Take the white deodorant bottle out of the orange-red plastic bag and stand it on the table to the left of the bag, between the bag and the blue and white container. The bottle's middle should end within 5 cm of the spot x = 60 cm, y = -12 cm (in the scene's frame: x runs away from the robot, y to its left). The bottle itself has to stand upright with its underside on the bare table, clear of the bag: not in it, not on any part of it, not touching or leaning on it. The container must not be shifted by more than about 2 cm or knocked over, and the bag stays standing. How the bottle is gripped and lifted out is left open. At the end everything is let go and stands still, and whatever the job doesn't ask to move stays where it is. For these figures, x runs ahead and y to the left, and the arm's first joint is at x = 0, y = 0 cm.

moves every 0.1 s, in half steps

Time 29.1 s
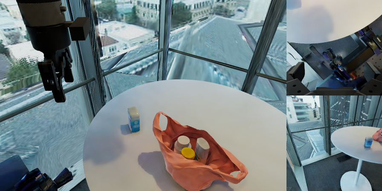C533 R454562346498600501513502401085

R514502501500500500481
R528506499500500500481
R567514501500498500482
R595520500
R629528500500494500500
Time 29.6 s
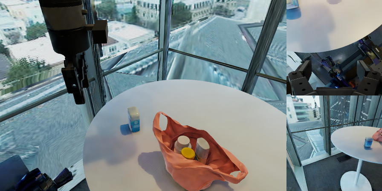C533 R464564346499600502514502401066

R643532498
R652536498499492498500
R650538500497494500500
R649542498497492500500
R649544498498492501500
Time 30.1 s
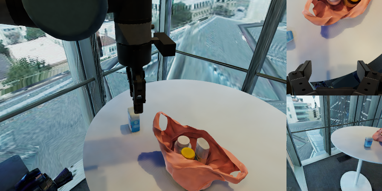C533 R501573346500600501519501402066

R649548498500492500500
R648550500500492500500
R645558499500494500500
R642560499500494500500
R628562498
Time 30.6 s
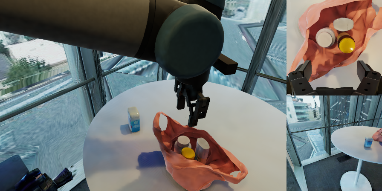C533 R534584346500600501524501403066

R615558499498496501500
R578546499
R552532500
R520516499
R509510498
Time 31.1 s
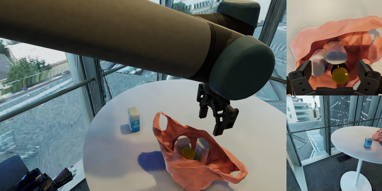C533 R549592346500600500526500403066

R500504497
R499504498
R499504498
R499506498
R499504498
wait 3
R496512498
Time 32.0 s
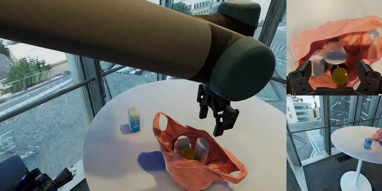C533 R549592346500600500526500403066

R495524497
R489552494
R487572490
R488580492
R495574494
